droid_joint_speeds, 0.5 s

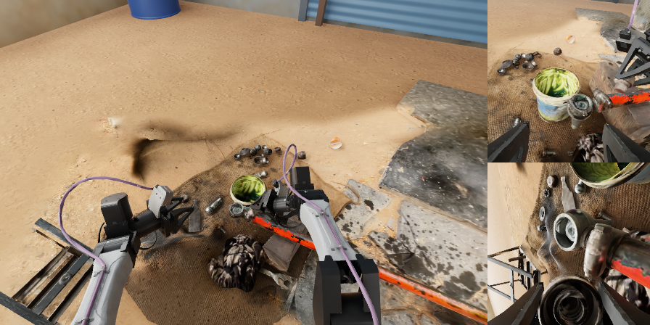R joints 4 101 79 -40 -44 31, 402 -54 234, 30 71 -64, -12 -63 -76, 38. L joints 17 73 50 -7 60 20, 359 161 311, 67 -69 -25, -69 -71 11, 50. Camera -44 -39 925, 69 4 -73, 4 -100 -2

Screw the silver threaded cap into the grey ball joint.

[0.14, 0.14, -0.12, 0.80, -0.51, 0.58, 1.00, -0.05, 0.21, -0.12, 0.71, 0.19, -0.24, 0.44]
